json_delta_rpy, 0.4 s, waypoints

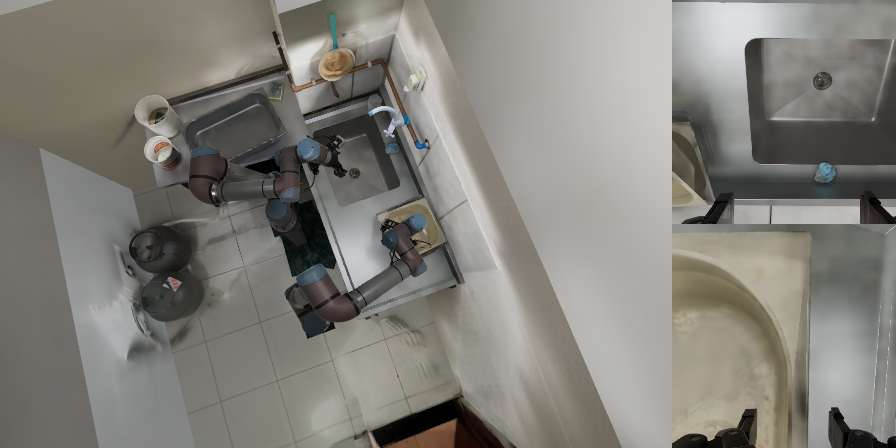R 482 -37 163, -28 -3 -96, -96 -8 28, 55. L 368 349 387, 48 0 -88, 0 100 0, 88. Camera 161 -149 1784, 6 17 -98, 94 -34 0

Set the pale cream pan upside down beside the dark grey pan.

{"right": {"position": {"x": 0.3, "y": 0.1, "z": 0.3}, "grip": 0.16}}
